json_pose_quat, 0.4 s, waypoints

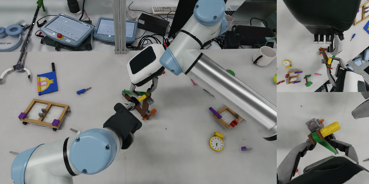R 570 -79 172, -14 -4 -99, -14 99 -2, 33, tips 25 105 205, 30 151 206, 11 102 144, -14 105 142, -31 108 141. L 505 -33 205, 84 -52 -14, -9 10 -99, 0, tips -25 111 202, -30 126 205, -15 98 148, 10 103 143, 26 109 141. Camera 189 -13 804, 52 -6 -85, -5 -100 4
{"right": {"position": [0.570, -0.079, 0.172], "rotation": [0.069, 0.070, -0.995, 0.014], "gripper": 0.033, "thumb": [0.025, 0.105, 0.205], "index": [0.030, 0.151, 0.206], "middle": [0.011, 0.102, 0.144], "ring": [-0.014, 0.105, 0.142], "little": [-0.031, 0.108, 0.141]}, "left": {"position": [0.505, -0.033, 0.205], "rotation": [0.332, -0.355, 0.664, -0.567], "gripper": 0.000, "thumb": [-0.025, 0.111, 0.202], "index": [-0.030, 0.126, 0.205], "middle": [-0.015, 0.098, 0.148], "ring": [0.010, 0.103, 0.143], "little": [0.026, 0.109, 0.141]}}

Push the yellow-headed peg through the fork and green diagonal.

{"right": {"position": [0.580, -0.072, 0.238], "rotation": [0.057, 0.076, -0.995, 0.009], "gripper": 0.038, "thumb": [0.025, 0.106, 0.205]}, "left": {"position": [0.517, -0.020, 0.183], "rotation": [0.310, -0.527, 0.543, -0.575], "index": [-0.030, 0.125, 0.205], "little": [0.026, 0.109, 0.140]}}
